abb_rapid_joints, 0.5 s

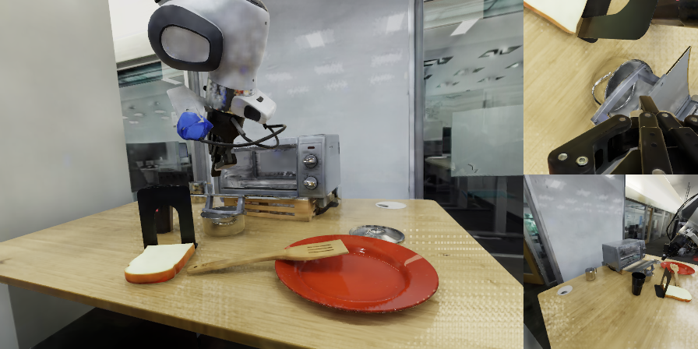R joints -28 9 5 -127 51 132 -25, 556 -110 180, 31 50 -81, 48 66 59, 0. Camera 79 -474 246, 88 46 -13, 45 -89 -7
MoveAbsJ [-27.8,9.0,5.4,-127.2,50.8,131.6,-24.7], vmax, fine, tool0;
g_MoveTo 0.0;

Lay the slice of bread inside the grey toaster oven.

MoveAbsJ [-26.7,7.7,4.2,-128.3,49.6,131.2,-24.9], vmax, fine, tool0;
g_MoveTo 0.3;
